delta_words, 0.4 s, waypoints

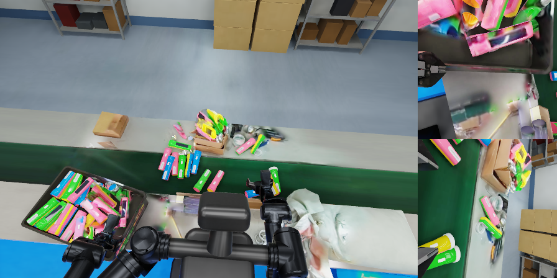R 302 1217 565, -6 58 81, 100 -2 8, 107. L -419 1223 236, 11 94 33, 95 0 -30, 0. Camera 1388, 1 82 57, 100 -2 0

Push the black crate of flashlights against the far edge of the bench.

L left 20 down 2 near 19 tipaway 0
